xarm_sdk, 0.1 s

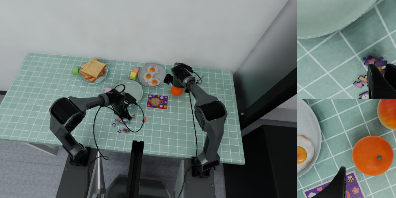R 404 -168 101, 23 -10 -97, -40 -92 0, 99. L 222 128 28, -1 0 -100, -58 -81 0, 14. Camera -153 -37 979, 46 3 -89, 9 -100 2
right.set_servo_cartesian([403.8, -167.7, 100.7, 180.0, -14.6, -23.4])
right.set_gripper_position(841)
left.set_servo_cartesian([222.3, 127.5, 28.5, -180.0, 0.4, -35.7])
left.set_gripper_position(122)

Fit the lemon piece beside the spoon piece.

right.set_gripper_position(850)
left.set_servo_cartesian([223.1, 126.6, 41.8, -179.9, 0.2, -35.7])
left.set_gripper_position(109)
